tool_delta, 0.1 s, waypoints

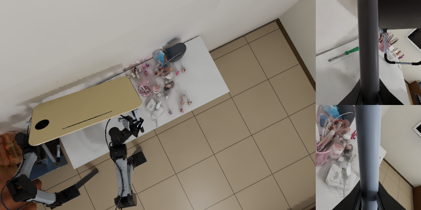R -90 1221 21, 69 31 66, 69 -57 -45, 15. L -637 1322 10, 74 13 66, 58 -63 -52, 15. Camera 1466, 1 100 9, 100 -1 0

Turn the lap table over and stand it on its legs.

R512491513497514538485 L574505497499512539485
